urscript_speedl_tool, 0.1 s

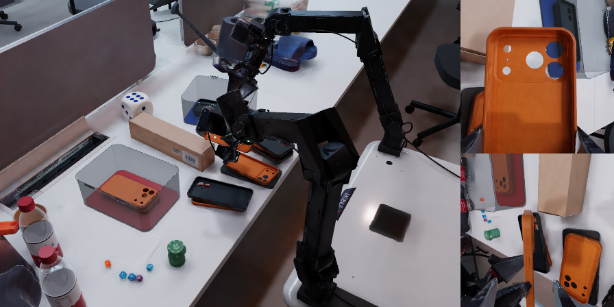R 11 649 1032, -46 72 -52, 39 69 61, 46. L 8 708 945, -12 64 76, 34 -69 64, 74. Camera 853, 0 63 77, 100 0 0

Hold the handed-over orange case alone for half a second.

speedl(in_tool([-0.001, -0.003, 0.013, 0.00, 0.00, 0.00]), a=5) # right
rq_move(128) # right
speedl(in_tool([0.000, -0.004, 0.002, 0.00, 0.00, 0.00]), a=5) # left
rq_move(77) # left
